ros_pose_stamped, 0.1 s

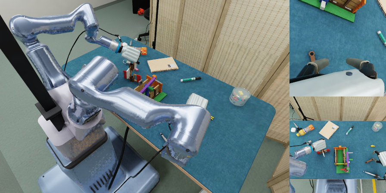R 378 -321 166, 29 49 -82, 89 18 43, 34, tips -6 69 134, -4 125 141, -12 86 85, -30 85 81, -49 91 78. L 490 153 129, 48 21 -85, 32 -95 -6, 6, tips -8 79 131, -6 112 138, 5 86 86, 23 87 81, 41 93 79. Camera -130 -521 780, 49 47 -73, 68 -73 0
right_pose: {position: {x: 0.3781, y: -0.3207, z: 0.1657}, orientation: {x: -0.565, y: -0.769, z: -0.297, w: 0.028}}
right_gripper: {position: 0.0336}
right_thumb: {thumb_x: -0.0058, thumb_y: 0.0686, thumb_z: 0.1339}
right_index: {index_x: -0.0043, index_y: 0.1246, index_z: 0.1410}
right_middle: {middle_x: -0.0121, middle_y: 0.0860, middle_z: 0.0851}
right_ring: {ring_x: -0.0301, ring_y: 0.0855, ring_z: 0.0806}
right_little: {little_x: -0.0492, little_y: 0.0910, little_z: 0.0779}
left_pose: {position: {x: 0.4895, y: 0.1530, z: 0.1287}, orientation: {x: -0.951, y: -0.147, z: -0.263, w: 0.072}}
left_gripper: {position: 0.0059}
left_thumb: {thumb_x: -0.0082, thumb_y: 0.0792, thumb_z: 0.1312}
left_index: {index_x: -0.0058, index_y: 0.1118, index_z: 0.1376}
left_middle: {middle_x: 0.0047, middle_y: 0.0860, middle_z: 0.0856}
left_ring: {ring_x: 0.0226, ring_y: 0.0870, ring_z: 0.0810}
left_little: {little_x: 0.0412, little_y: 0.0934, little_z: 0.0785}

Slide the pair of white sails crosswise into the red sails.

right_pose: {position: {x: 0.3766, y: -0.3207, z: 0.1637}, orientation: {x: -0.566, y: -0.769, z: -0.296, w: 0.029}}
right_gripper: {position: 0.0394}
right_thumb: {thumb_x: -0.0058, thumb_y: 0.0695, thumb_z: 0.1337}
right_index: {index_x: -0.0043, index_y: 0.1238, index_z: 0.1408}
right_middle: {middle_x: -0.0121, middle_y: 0.0859, middle_z: 0.0852}
left_pose: {position: {x: 0.4888, y: 0.1524, z: 0.1167}, orientation: {x: -0.951, y: -0.149, z: -0.262, w: 0.070}}
left_gripper: {position: 0.0000}
left_thumb: {thumb_x: -0.0081, thumb_y: 0.0787, thumb_z: 0.1314}
left_ring: {ring_x: 0.0226, ring_y: 0.0870, ring_z: 0.0811}
